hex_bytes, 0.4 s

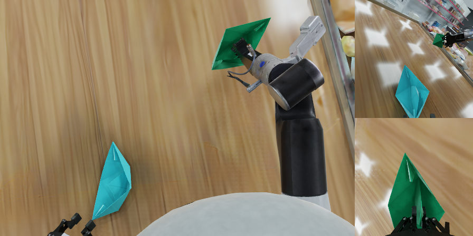R 139 942 358, -27 79 55, 54 59 -59, 7. L -206 961 -28, 55 39 74, 78 -56 -28, 40. Camera 1055, 0 98 21, 100 0 0

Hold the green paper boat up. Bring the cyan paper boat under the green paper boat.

800800800800800800EA97B48178B78458017CF692
